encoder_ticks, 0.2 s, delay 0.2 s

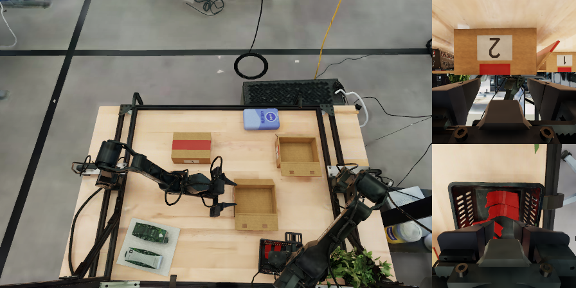R joints 49 116 86 -59 -1 55, -287 -217 64, 0 -1 -100, -100 9 0, 23. L joints -6 113 45 45 -6 -2, -56 -28 79, -3 -92 -40, 100 -3 0, 68. Camera -290 16 1059, 41 2 -91, 1 -100 -2
2611,3368,3022,1375,2033,2673,23,1976,3339,2565,2557,1979,2028,68

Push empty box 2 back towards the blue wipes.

2509,3285,3024,1287,2031,2786,37,1976,3048,2367,2467,1979,2028,75
